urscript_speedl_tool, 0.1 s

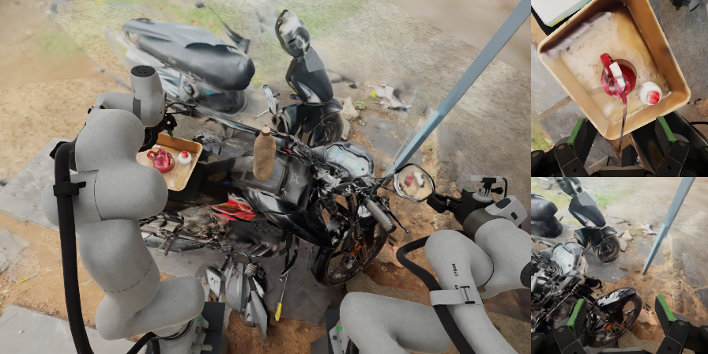R 544 751 444, 4 53 84, 100 -4 -3, 91. L -396 909 751, -14 99 3, 70 7 71, 91. Camera 1950, 1 84 54, 100 -2 0

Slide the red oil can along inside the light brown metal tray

speedl(in_tool([0.000, 0.000, 0.000, 0.00, 0.00, 0.00]), a=5) # right
rq_move(0) # right
speedl(in_tool([0.000, 0.000, 0.000, 0.00, 0.00, 0.00]), a=5) # left
rq_move(0) # left
